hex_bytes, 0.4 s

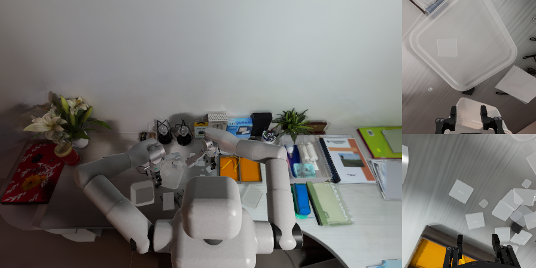R 50 1164 598, -1 100 0, -48 0 88, 47. L -254 1156 493, -13 99 -10, 61 0 -80, 39. Camera 1234, 0 82 57, 100 0 0

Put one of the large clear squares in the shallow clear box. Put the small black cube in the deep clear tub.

7F980385F8007FF7AE56081380886080575782E74F
